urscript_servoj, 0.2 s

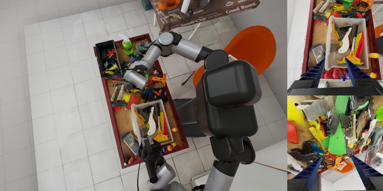R joints -81 -51 65 -88 -81 108 -34, 370 -244 111, -10 -32 -94, 1 -95 32, 97. L joints -31 68 -7 -116 92 83 121, 362 190 172, 17 -52 -84, -96 -30 -1, 70. Camera 388 120 1060, -1 -25 -97, -100 3 1
servoj([-1.4084, -0.8829, 1.1347, -1.5313, -1.4080, 1.8800, -0.5924]) # right
rq_move(16) # right
servoj([-0.5334, 1.1884, -0.1239, -2.0299, 1.6133, 1.4460, 2.1083]) # left
rq_move(83) # left

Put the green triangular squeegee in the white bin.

servoj([-1.4205, -0.8878, 1.1466, -1.5190, -1.4176, 1.8753, -0.5999]) # right
rq_move(18) # right
servoj([-0.3356, 1.2446, 0.1022, -1.8890, 1.7505, 1.4211, 2.3090]) # left
rq_move(80) # left
